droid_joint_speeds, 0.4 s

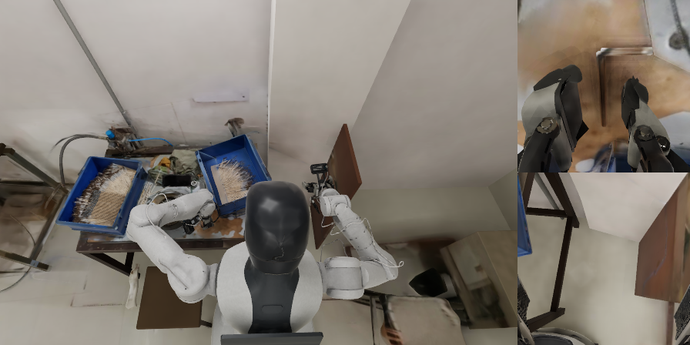R joints -66 -41 79 -134 -50 32 76, 459 -249 290, 79 10 -60, 12 -99 0, 120. L joints -1 -43 31 -93 -165 10 59, 363 296 20, -7 12 -99, 88 47 0, 28. Camera -163 40 1395, 52 -2 -85, -3 -100 1

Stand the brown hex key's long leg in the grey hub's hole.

[0.00, 0.00, 0.00, 0.00, 0.00, 0.00, 0.00, 0.00, 0.18, 0.03, -0.21, 0.04, 0.11, 0.03, 0.08, 0.77]
